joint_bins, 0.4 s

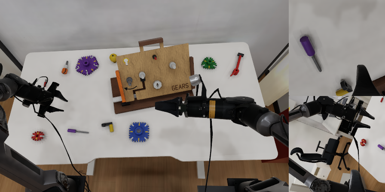R joints 19 85 -35 -77 -63 108, 234 -24 320, 13 97 -20, 39 -23 -89, 39. L joints 28 112 -65 -24 53 -28, 319 391 116, 4 -35 -94, 94 -30 16, 37. Camera 14 -10 873, 41 6 -91, 2 -100 -6

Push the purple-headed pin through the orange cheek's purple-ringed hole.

128 128 128 128 128 128 103 147 137 139 126 129 132 98
